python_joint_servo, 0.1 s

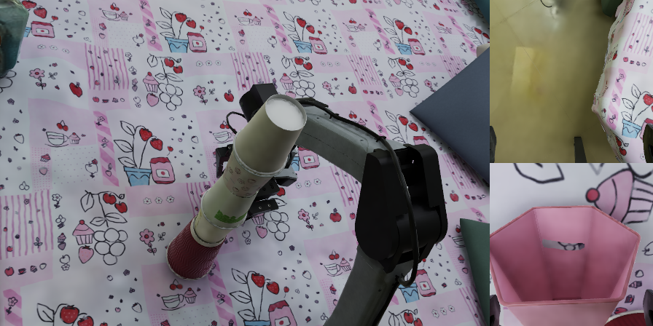R joints -10 112 76 -55 -7 85, 348 -273 48, 1 13 -99, -100 9 0, 97. L joints 14 76 98 -84 6 10, 269 277 322, 46 1 -89, 3 -100 0, 98. Camera 76 199 846, 32 -53 -79, -50 -80 33
right.servo_j([-0.178, 1.953, 1.331, -0.959, -0.123, 1.480])
right.gripper.move(0.097)
left.servo_j([0.241, 1.327, 1.704, -1.474, 0.101, 0.182])
left.gripper.move(0.098)

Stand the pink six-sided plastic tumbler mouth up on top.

right.servo_j([-0.171, 1.969, 1.317, -0.933, -0.115, 1.488])
right.gripper.move(0.098)
